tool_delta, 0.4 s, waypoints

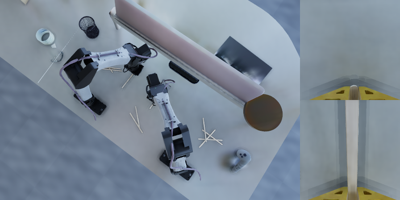R 33 947 115, 0 100 -2, 81 -1 -58, 5. L -95 946 287, -1 100 -2, 81 0 -59, 5. Camera 964, -1 99 12, 100 1 0

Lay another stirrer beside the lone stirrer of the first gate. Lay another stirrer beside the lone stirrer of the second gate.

R501501497500500501517 L501500499500500500517
